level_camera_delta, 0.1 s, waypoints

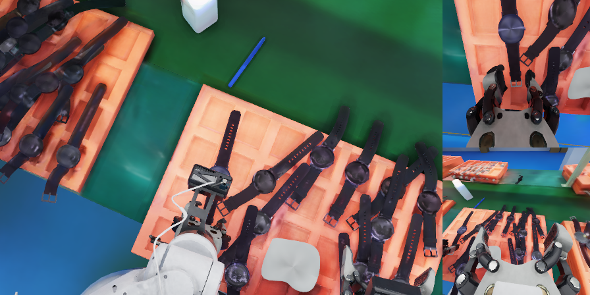R 256 972 18, 24 25 94, 97 1 -25, 120. L -27 1136 83, 11 91 41, 94 3 -33, 40. Camera 1181, 0 98 19, 100 0 0

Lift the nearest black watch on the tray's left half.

L501505501501499499500
